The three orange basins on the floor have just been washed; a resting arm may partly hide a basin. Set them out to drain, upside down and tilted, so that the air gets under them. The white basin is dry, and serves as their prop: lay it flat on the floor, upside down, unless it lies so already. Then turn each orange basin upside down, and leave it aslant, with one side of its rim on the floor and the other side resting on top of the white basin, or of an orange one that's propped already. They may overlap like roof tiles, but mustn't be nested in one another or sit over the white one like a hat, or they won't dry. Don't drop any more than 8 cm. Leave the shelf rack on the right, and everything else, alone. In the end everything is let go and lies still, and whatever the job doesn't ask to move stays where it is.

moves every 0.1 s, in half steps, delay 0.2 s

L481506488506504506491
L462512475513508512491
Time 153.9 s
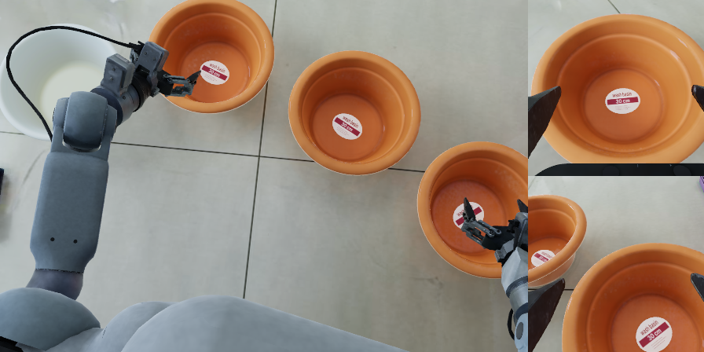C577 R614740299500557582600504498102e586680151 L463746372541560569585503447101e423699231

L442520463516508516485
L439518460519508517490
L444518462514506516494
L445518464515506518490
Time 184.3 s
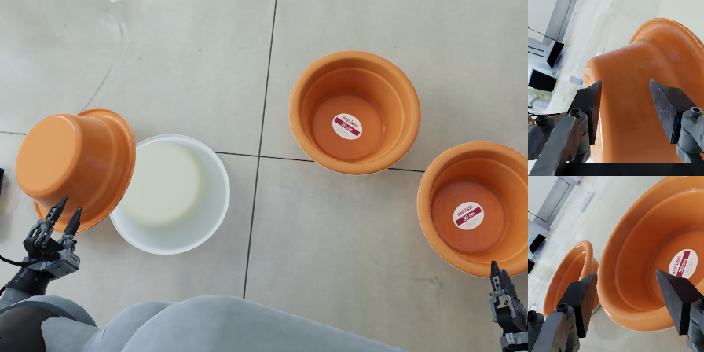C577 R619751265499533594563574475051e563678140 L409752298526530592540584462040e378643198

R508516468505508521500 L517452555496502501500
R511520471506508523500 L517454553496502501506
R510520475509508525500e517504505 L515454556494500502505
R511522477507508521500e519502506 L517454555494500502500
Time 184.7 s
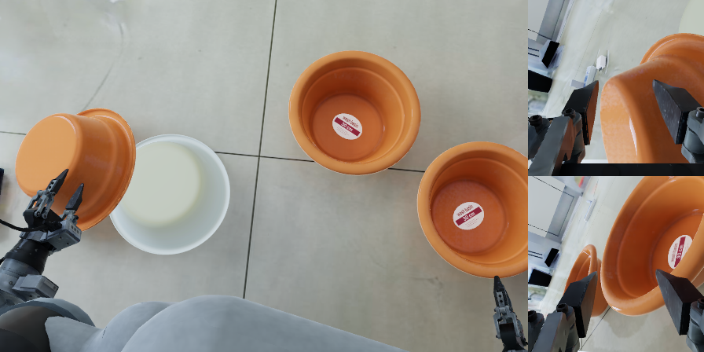C577 R620754259499528596549584476051e563678140 L412743308525535590538582457046e373635203

R506526481505504521500 L517454555494502502500
R505526485506504523500 L515456554494502502500e494480513
R509524490505504521500 L514458552e496486508
R506518494503504514500 L506470534501500502500
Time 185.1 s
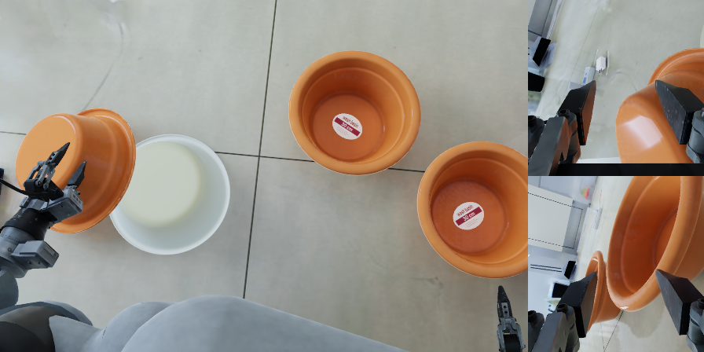C577 R621758255500523597535591479051e565679141 L414737318525540588537580453050e370629208

R509524495506504517500 L501486515
R508528497509504525500e530516525 L498496505
R508532497505504521500e533512522 L497498503
R503528497503502516500 L497498503
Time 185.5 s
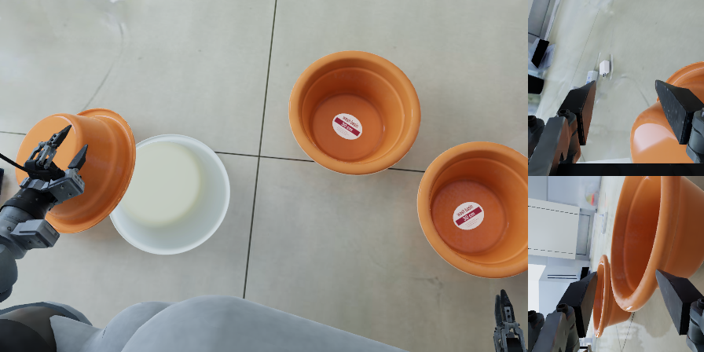C577 R623762254500517599519597483051e568682146 L416731324525542587536579451050e370627209

R501524497505502513500 L496498501
R504518499504502511500 L497498503
R504518501501502510500e526504514 L497498503
R504516501503502509500e530502513
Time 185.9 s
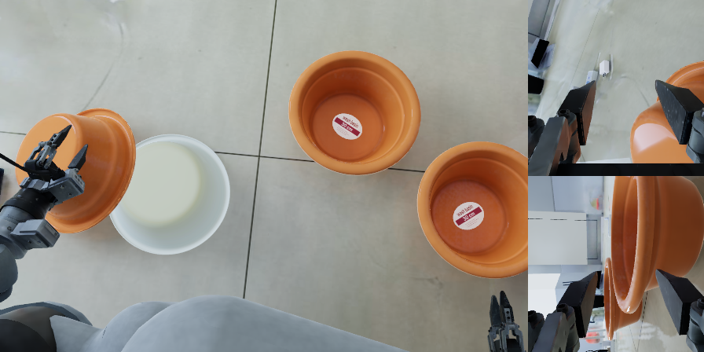C577 R624767253500513599507599487051e573685150 L416731324525542587536579451050e370627209

R500516500503500509500
R499516498501500508500
R502508499
hold
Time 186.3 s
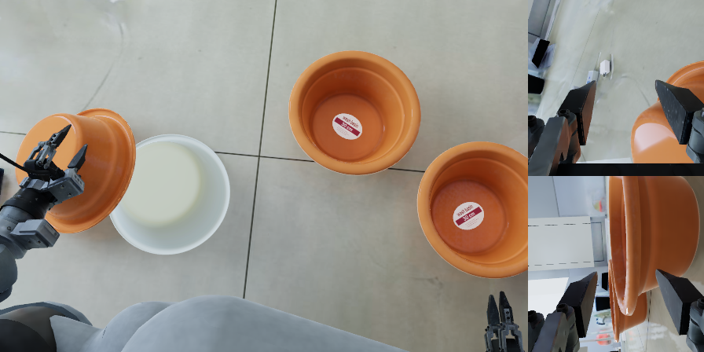C577 R624770253500511599500599489051e576686153 L416731324525542587536579451050e370627209

hold
hold
R504504528
R505508556
R503506563503500501482
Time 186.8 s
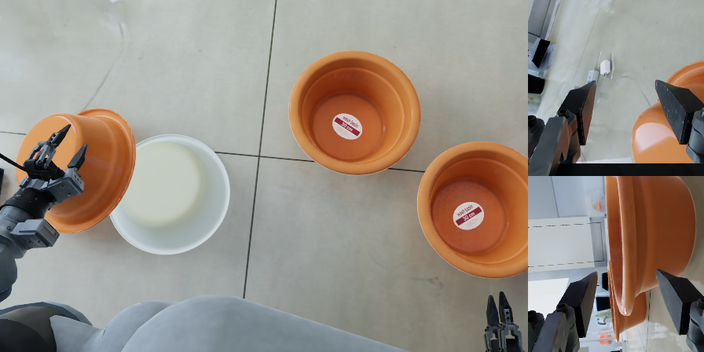C577 R625771254500511599499599489051e577687155 L416731325525542587536580451050e370627209

R499506551503500501482
R497508527500500500460e515502512
R498504511500500500464e517494500
R496504499498498501476
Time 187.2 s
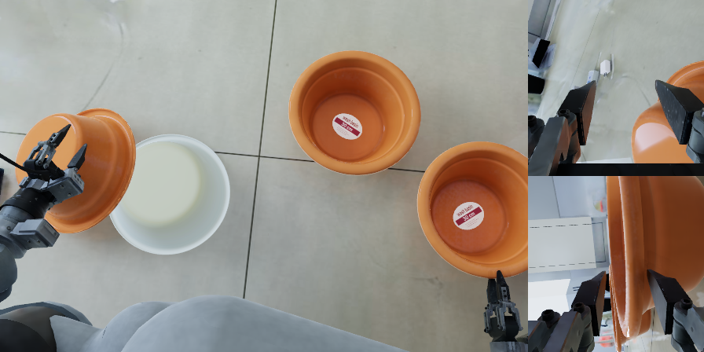C577 R626772265500510600499600490030e578690160 L416731325525542587536580451050e370627209

R498500501498500501495
R497480499500500500495
R497462499504500499495
R499432498508500499495e510466456
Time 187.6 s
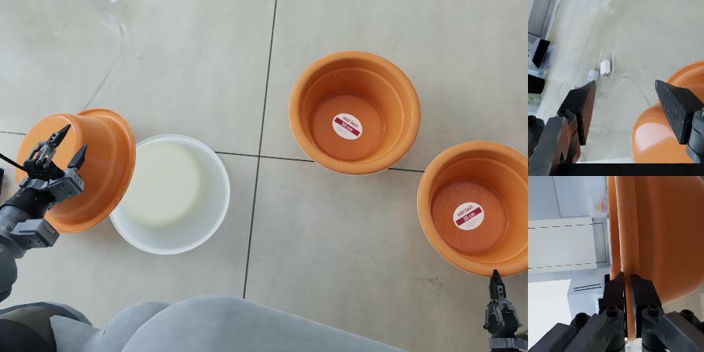C577 R625771266500510600499600490006e580688159 L416731325525542587536580451050e370627209

R500412500508500499496e515456446
R494406500508496499500
R492398503510498499500
R501434504508500497500
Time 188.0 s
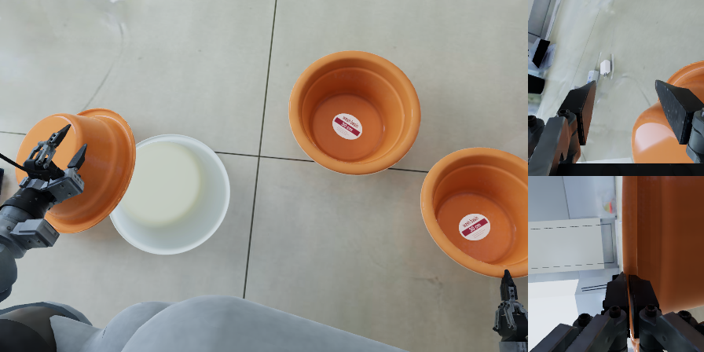C577 R625758265500506600498600494003e581682151 L416731325525542587536580451050e370627209

R499472503
R499494503e508494497
R501496502e508494497
hold
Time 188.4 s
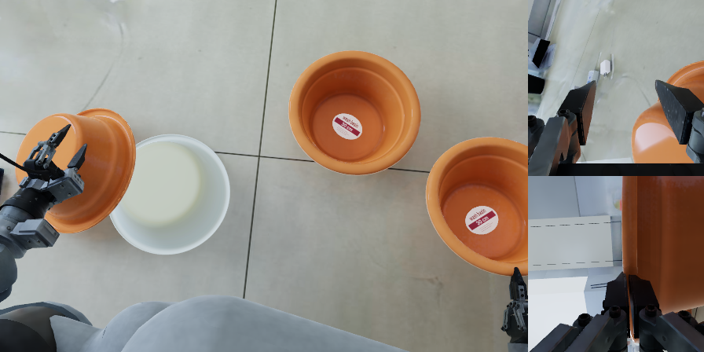C577 R625748265500502600499600498003e581678145 L416731325525542587536580451050e370627209

hold
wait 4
R483488500495496493498
R464478500493490486498
R445464500490484478498
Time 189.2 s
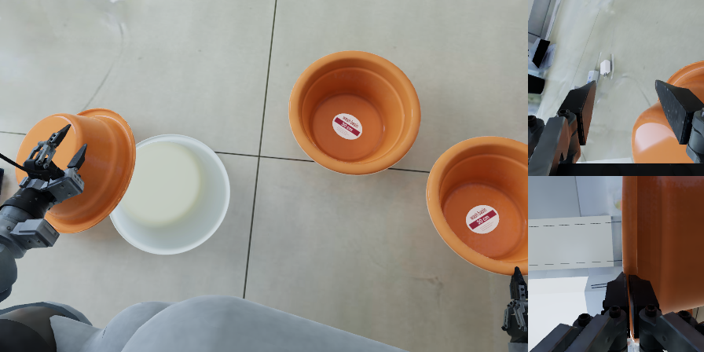C577 R624747265500502600500600498003e582676144 L416731325525542587536580451050e370627209

R435456502490480472498
R429450502491478469498
R429450504491478469498
R429450504492478471498
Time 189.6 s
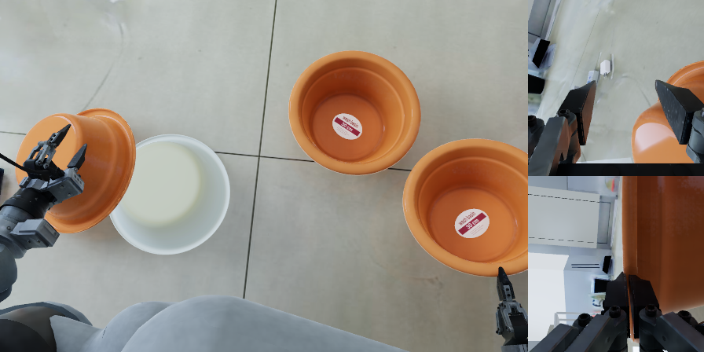C577 R613741265489511599518598491003e583668137 L416731325525542587536580451050e370627209

R429452504492478471498
R431456503494478470498
R434458504496478472498
R461472503498488484498
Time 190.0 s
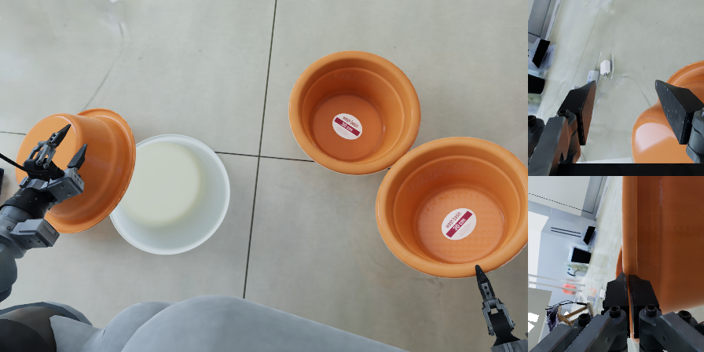C577 R601733265479520596538592489003e585657131 L416731325525542587536580451050e370627209

R459474504496486482498
R446474502494480472498
R461474503498486484498
R461476505498488484498
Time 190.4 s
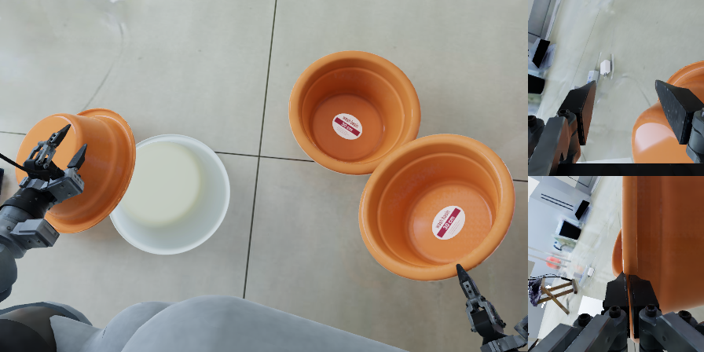C577 R589727265470529591556582493003e587649128 L416731325525542587536580451050e370627209

R450480503495482474498
R435470508496476472498
R438472509498476471498
R438474511498476471498
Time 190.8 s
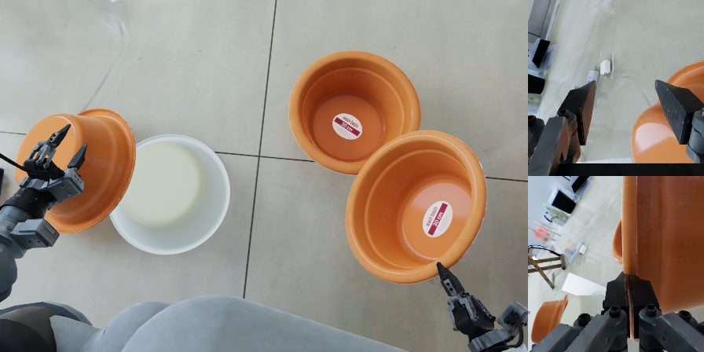C577 R579722266464537586570572498003e590643127 L416731325525542587536580451050e370627209

R439478513496476472498
R440480515499476473498
R440482517499474473498
R440488517499474473498
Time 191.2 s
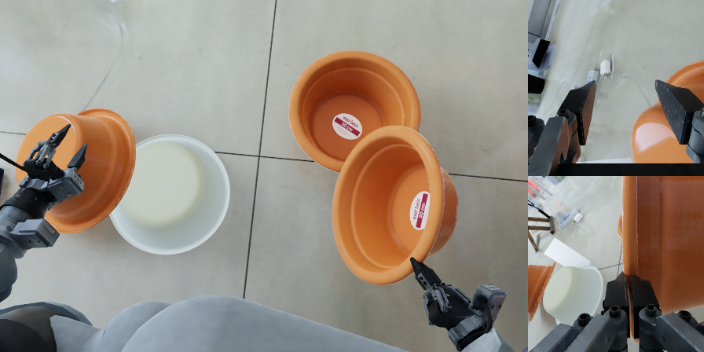C577 R567718268459548578583555510003e596639129 L416731325525542587536580451050e370627209

R440486521501474472498
R440490521501474474498
R438490524503474473498
R441494525506474475498
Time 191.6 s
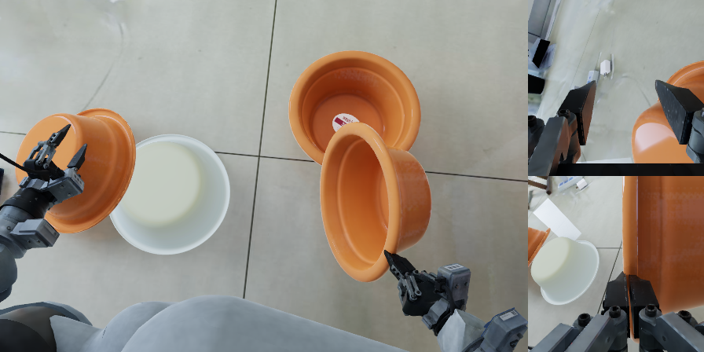C577 R556717271456557570589540524003e604639134 L416731325525542587536580451050e370627209

R439494526507472476498
R440500529508472476498
R439500532511472477498
R439502532514472478498e525556578
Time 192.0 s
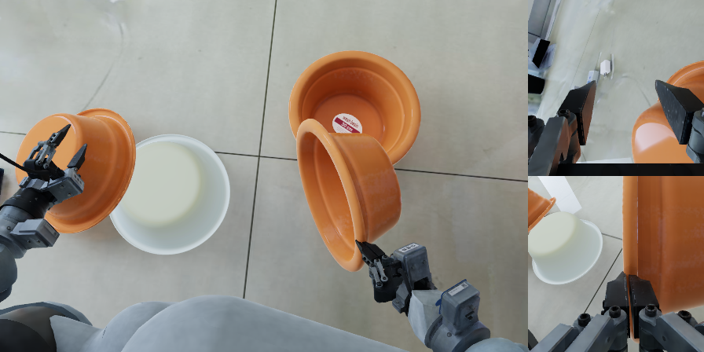C577 R543716276455565561587519544003e615648148 L416731325525542587536580451050e370627209

R440504534516472479498e519556578
R444514534516472479498
R441518538517472483498
R444522541520474484498
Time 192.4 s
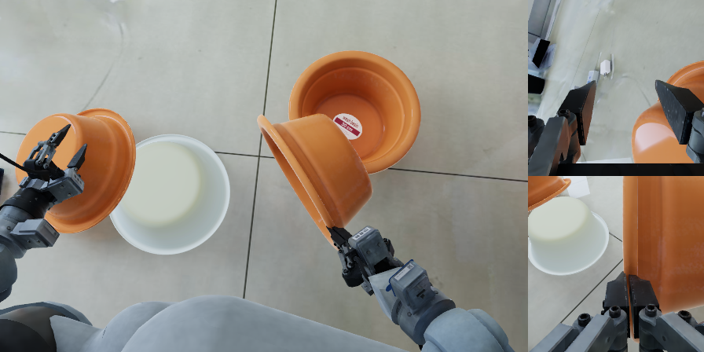C577 R532717281453566559579502561003e619658161 L416731325525542587536580451050e370627209

R449530541520476484498
R468522528512486492498e500526549
R470524530513488493498e499522545
R465534540519482489498
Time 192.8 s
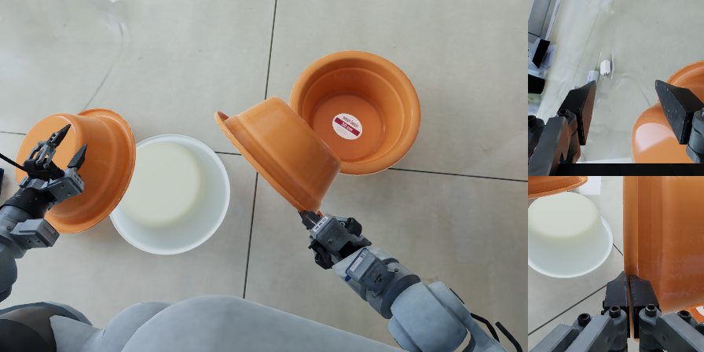C577 R520721289450564558565483574003e616671174 L416731325525542587536580451050e370627209

R469532532514484491498
R474536535514488491498
R469540545520486491498
R471542538519486493498
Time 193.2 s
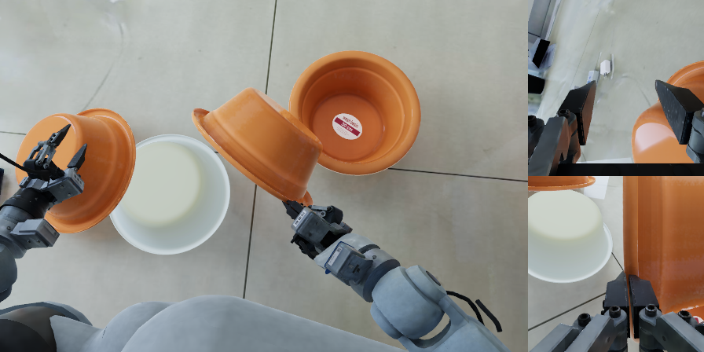C577 R512727296447561559554471579003e615676183 L416731325525542587536580451050e370627209

R475546538518488491498
R473550543520488491498
R473548543519488493498
R479552543518490491498
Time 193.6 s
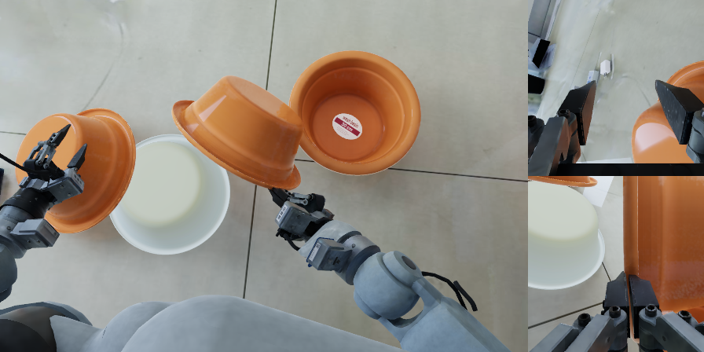C577 R505735304444555562544456579003e611682191 L416731325525542587536580451050e370627209

R479554548522490490498
R477552544521490493498
R479554543520490491498
R481556547522490490498
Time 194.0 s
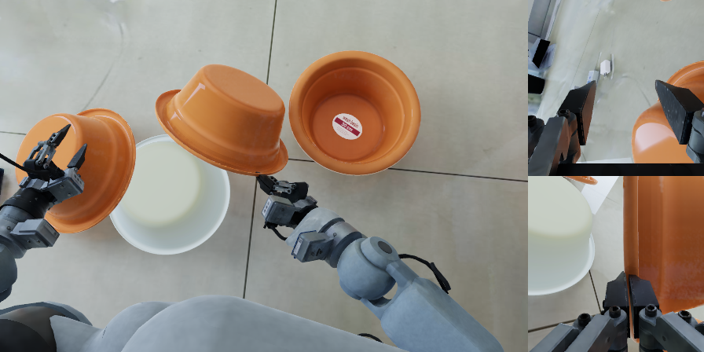C577 R500743311441549564535444575003e606687198 L416731325525542587536580451050e370627209

R482552545520490491498
R485556541522492490498
R484558544524492489498e454522537
R485554535518492490498
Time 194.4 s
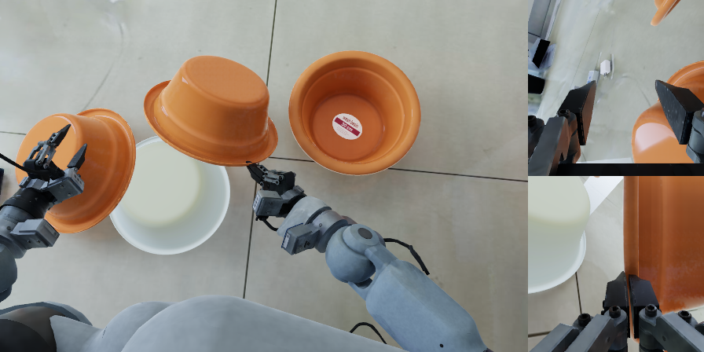C577 R494754321438542567525429566003e598692207 L416731325525542587536580451050e370627209

R492552530518494490498
R495546527522494490498
R494546519518494491498
R496538514512496492498
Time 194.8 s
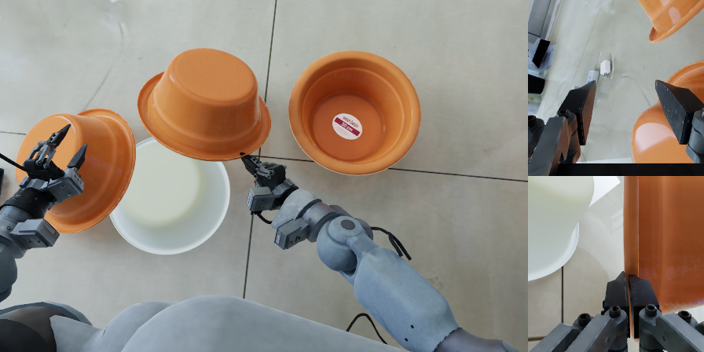C577 R490763327437535569516418556003e590695214 L416731325525542587536580451050e370627209

R501528508505498496498
R499522504
R501520504
R501514502
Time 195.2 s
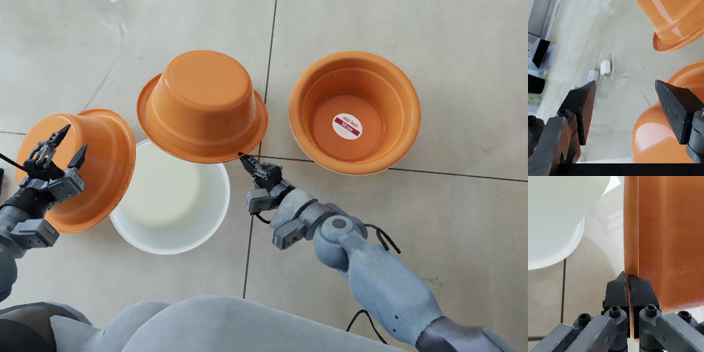C577 R489771329437533570511415551003e585697218 L416731325525542587536580451050e370627209

R501512502
R499512503
R497510503
R499508504
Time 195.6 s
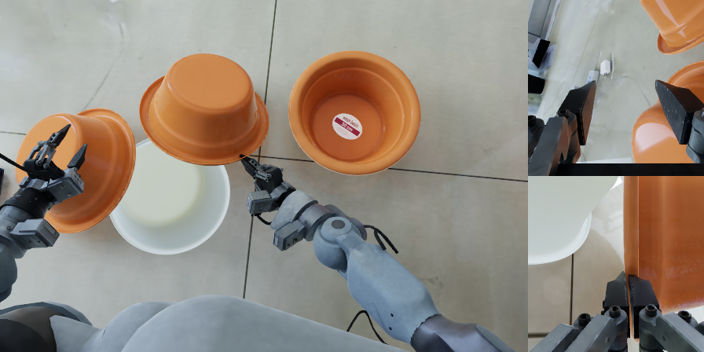C577 R490774329437533570511415551003e583697219 L416731325525542587536580451050e370627209

hold
hold
R499494503
R497494503
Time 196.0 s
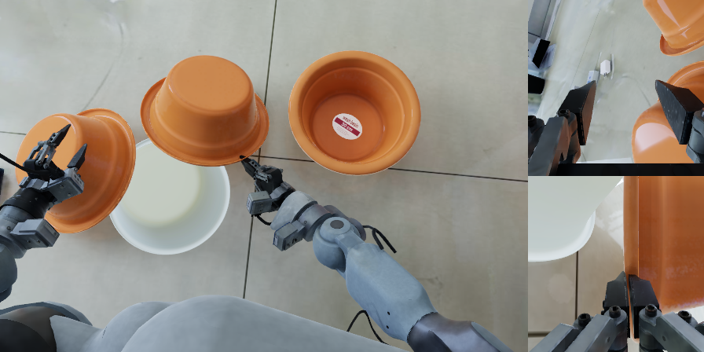C577 R490777329437534570511415551003e582698220 L416731325525542587536580451050e370627209

R498496501
hold
hold
hold
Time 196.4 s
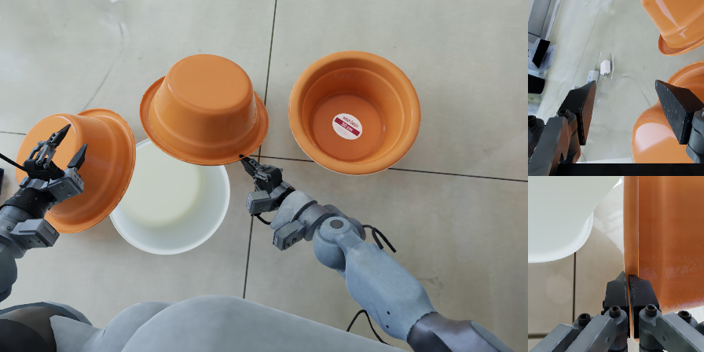C577 R490776329437533570511414550003e582698220 L416731325525542587536580451050e370627209

R500500500500500500522 L527508499503506501500
R500500500500500500522 L555516500504512505500
R506500494500500500517 L570522499505514507500
R512498487500500500505 L571520498506514506500
R517498481 L573522498506514504500
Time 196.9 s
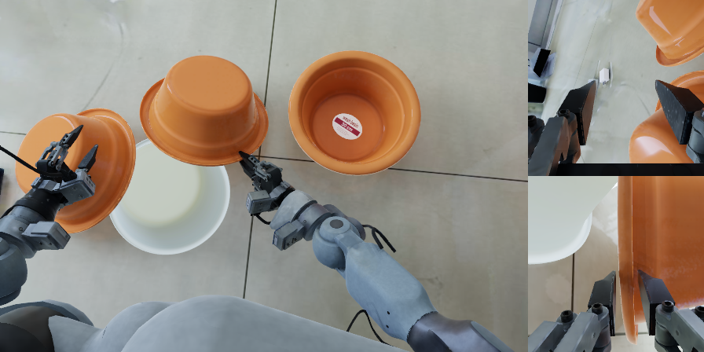C577 R489775329436532570511414550021e582698220 L423733325528541587531582451050e369630212

R512500485 L544514499503508503500
R517496481 L545514501503510503500
R525492474 L561520500506514504500
R531494468 L570524499506514506500e515552501
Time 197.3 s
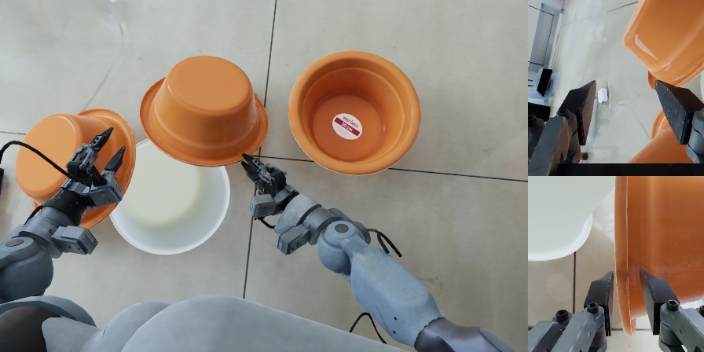C577 R491774327436532570511414550024e585697218 L434736325534539586525584452050e370636216

R518496479 L542516498503508503500e513536495
R527490480497508499513 L542516500503508501500
R540482475497512499513 L559522500506512506500
R546480467497514499509 L570526499506512506500
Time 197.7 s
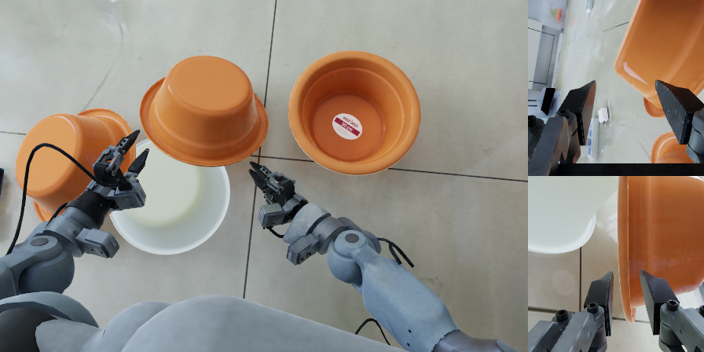C577 R496772322437532570511414550026e591695213 L446740325541536584517587454050e372645217

R527486480497508499500 L544518499503508503500
R531486479498508501514 L542516500503508503500
R552484478498514501514 L559524498506512504500
R563488469496518499509 L569526497508512504500
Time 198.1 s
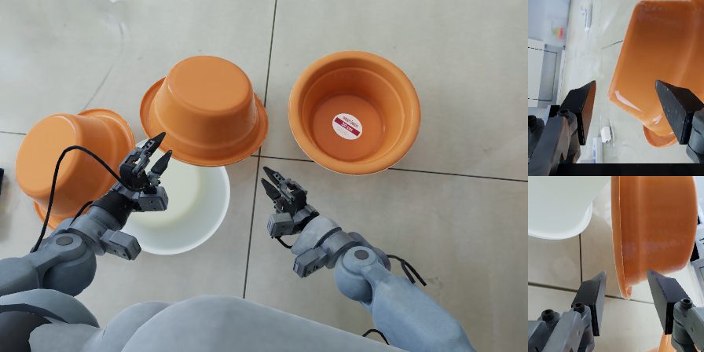C577 R504768317442534575514414550039e597693205 L457743325546534582510590457050e375654219

R536488481497512499500 L542520498503508503500
R535486484498510501513 L542520500503508503500
R552484480498514501513 L558524501506512504500
R567488472497516497509 L570530499506512504500
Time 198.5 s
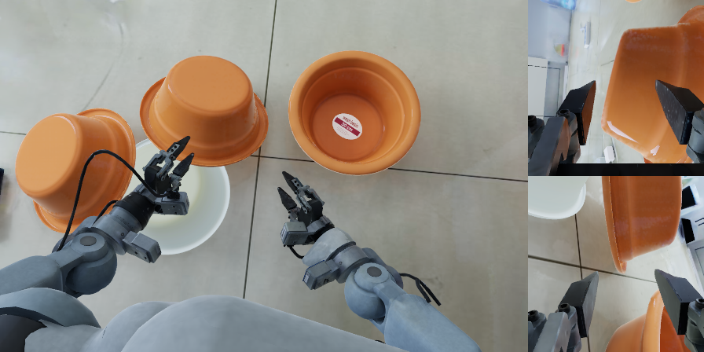C577 R513766313450535579518415549051e602690197 L468747325551532580504592460050e379662220

R538490480497510499500 L542520500505508502500
R538488482498510501514 L542520498504508501500
R554486479498516501514 L554526498506512504500
R567490472497518499509 L570528499506512504500
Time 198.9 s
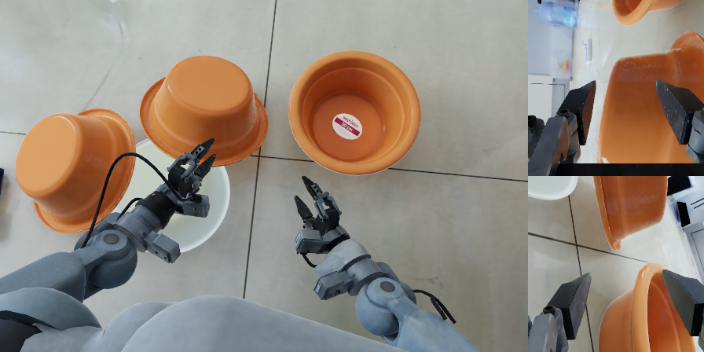C577 R523763309457536583522415549064e606686190 L479752325556530577499593464050e384670222

R538492480497510499500 L542520500505508502500
R540492482497510499513 L542522500505508502500
R554488479496514499513 L555530500506510504500
R565490473496516499509 L569530497507512502500
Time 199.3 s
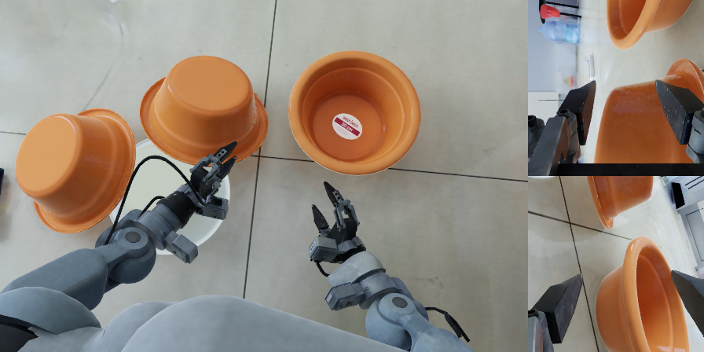C577 R533760305465537586526416547077e610681184 L490756325561528574494595469050e390677225

R539490484498510501500 L542522498505508502500
R540492482497510499514 L540524501503508503500
R555488476497514499514 L555528500506512504500
R566488470497516499510 L567532498508512504500
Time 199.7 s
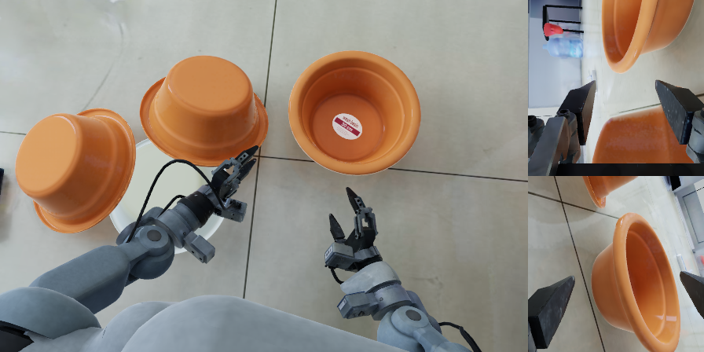C577 R542758301472539588530417546088e613677179 L500760325565526571490596474050e395683227

R540492482497510499500 L542524498505506502500
R538492482497510499500e504482475 L542524498504508501500
R554488479498516501500e506476468 L555530500508512504500
R567490472496518499500 L566534500508512504500
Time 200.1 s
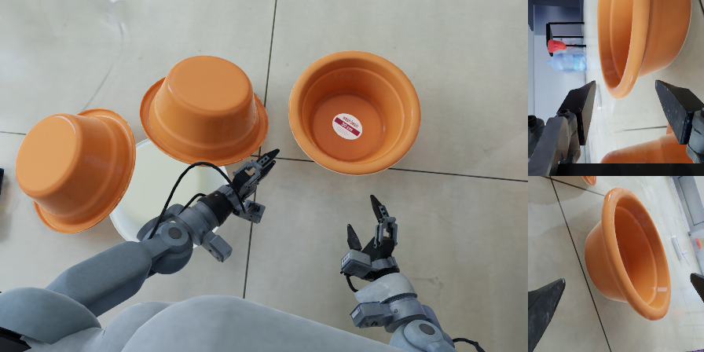C577 R552755297481540590533417544101e616671174 L511765325570524567486597480050e403689231

R542494481496510499500 L542522498505508502500
R542490481498510501500 L513512500
R557488476498516501500 L500504500
R562490472496516499500
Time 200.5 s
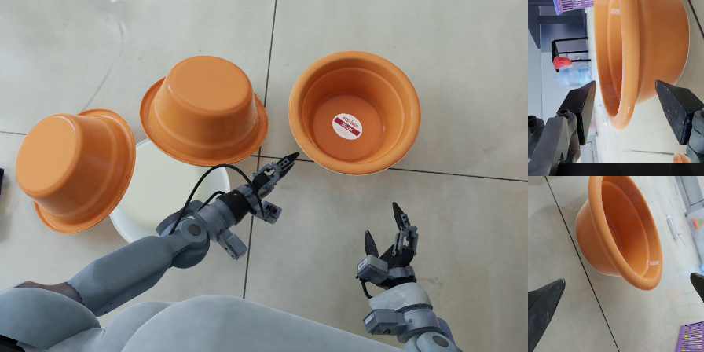C577 R562753293489542590537418543101e617667170 L521770326574522563483597485050e410693235

R536492483497508499500
R531494487499506498500
R533494486497508499500
R533496486497508499500
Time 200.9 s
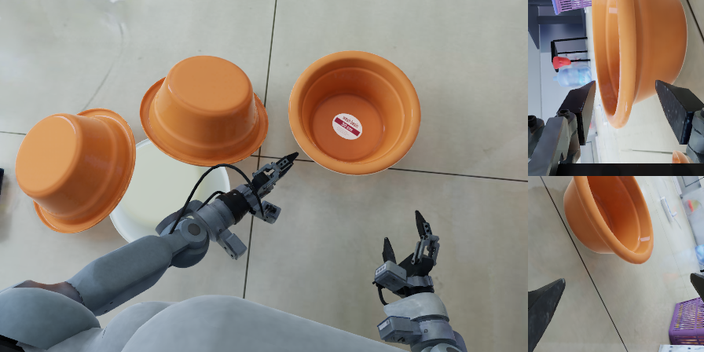C577 R571751289496543590541418540101e620662167 L521770326574523563483597485050e410694235

R526494489498508501500
R521498488498506501500
R518498491
R519500493497504499500
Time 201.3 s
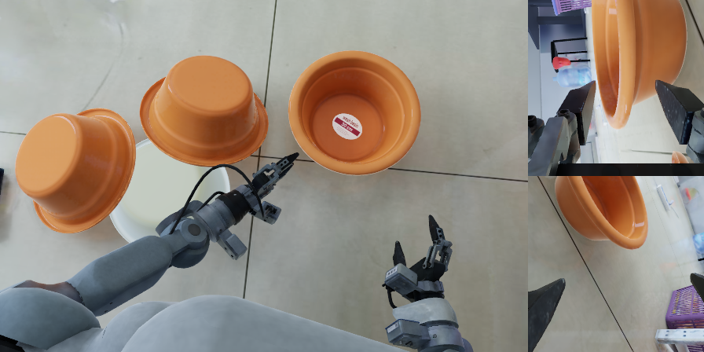C577 R577749286502543590543419538101e621658166 L521771326574523563483597485050e410694235

R519500493
R516498492500504500500
R516500492500504500500e497496491
R509502495
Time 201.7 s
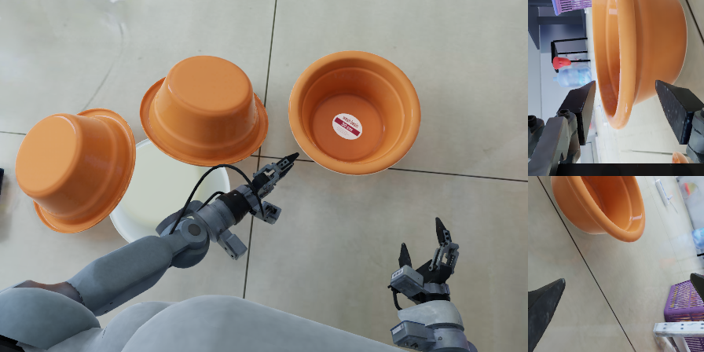C577 R580748285504544590544419538101e622657165 L521770326574523563483597485050e410694235

R504502499
hold
R501504497
R501504497
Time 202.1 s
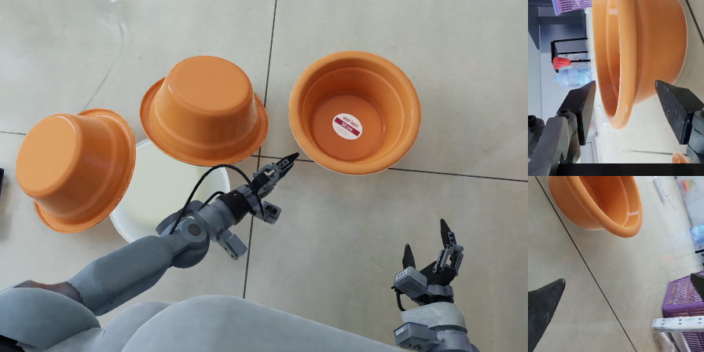C577 R582748285505544590544419537101e622656164 L521770326574523563483597485050e411694236

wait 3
L519506519
L539514539499498498500
L540514541499498498482
L530516532498500501482
L515514518499500503460
L507508508501500502464
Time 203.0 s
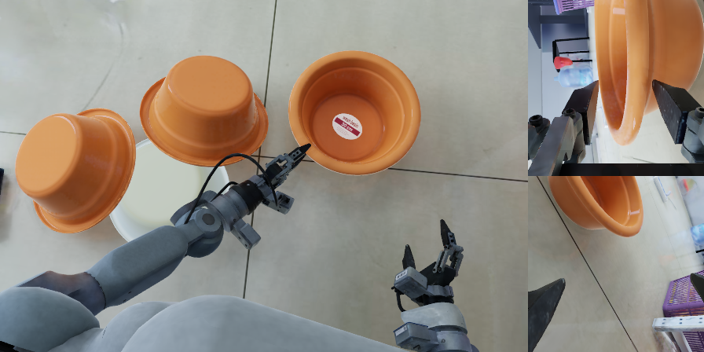C577 R582748285505544590544419537101e622656164 L528771331574521564485598485045e417697239

L499506503500500500477
L498502501498498501493
L498482501501498497493
L497462499506500494493
